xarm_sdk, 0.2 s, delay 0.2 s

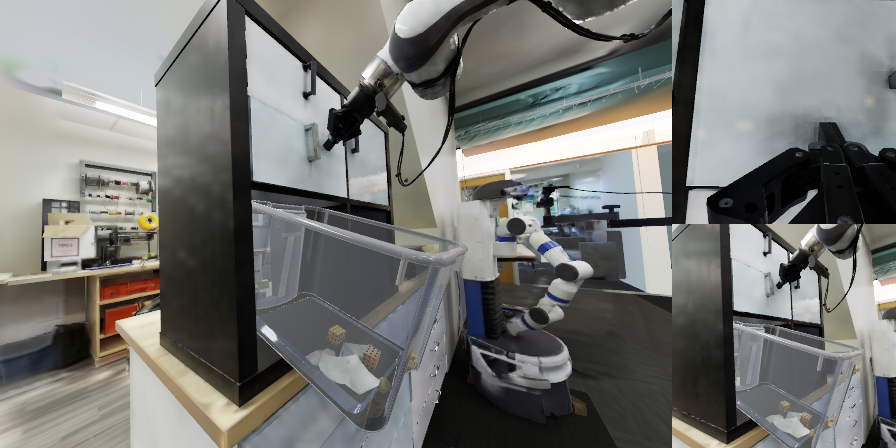R 774 -38 483, 83 -1 -55, 1 100 0, 0. Camera 442 428 243, 57 -82 4, -82 -57 -6
arm.set_servo_cartesian([773.7, -38.1, 482.7, 179.9, 56.4, 179.5])
arm.set_gripper_position(3)

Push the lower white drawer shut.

arm.set_servo_cartesian([784.8, -39.5, 487.0, 180.3, 57.0, 179.0])
arm.set_gripper_position(0)
